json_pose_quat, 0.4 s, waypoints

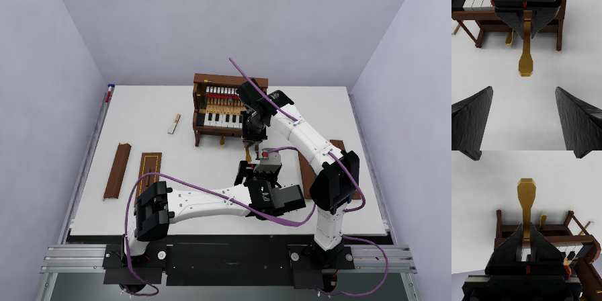R 335 -60 193, 30 16 -94, -4 99 15, 10. L 230 -67 216, 96 10 -27, 6 -99 -16, 67. Camera -159 19 971, 51 -1 -86, 1 -100 1
{"right": {"position": [0.335, -0.060, 0.193], "rotation": [0.155, -0.006, 0.985, 0.079], "gripper": 0.010}, "left": {"position": [0.230, -0.067, 0.216], "rotation": [0.082, -0.796, 0.024, -0.599], "gripper": 0.067}}

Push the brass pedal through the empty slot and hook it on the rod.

{"right": {"position": [0.336, -0.060, 0.197], "rotation": [0.160, -0.006, 0.984, 0.083], "gripper": 0.000}, "left": {"position": [0.253, -0.066, 0.208], "rotation": [0.082, -0.797, 0.026, -0.597], "gripper": 0.068}}
